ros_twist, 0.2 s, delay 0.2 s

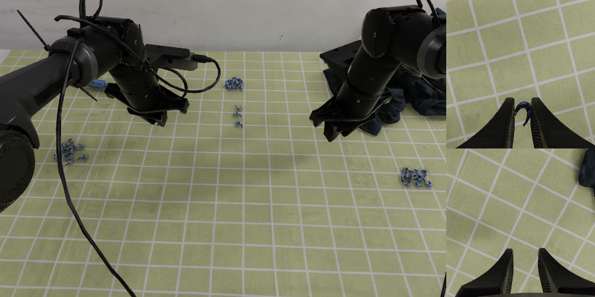R 481 -181 64, 19 8 -98, 40 -92 0, 24. L 523 140 61, 32 -10 -94, -31 -95 0, 12. Camera 11 18 525, 68 0 -73, 0 -100 -1

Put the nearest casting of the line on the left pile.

right_twist: {linear: {x: 0.053, y: 0.114, z: -0.008}, angular: {x: 0.08, y: -0.17, z: 0.10}}
right_gripper: {position: 0.024}
left_twist: {linear: {x: -0.016, y: 0.136, z: -0.001}, angular: {x: 0.02, y: 0.17, z: 0.20}}
left_gripper: {position: 0.000}
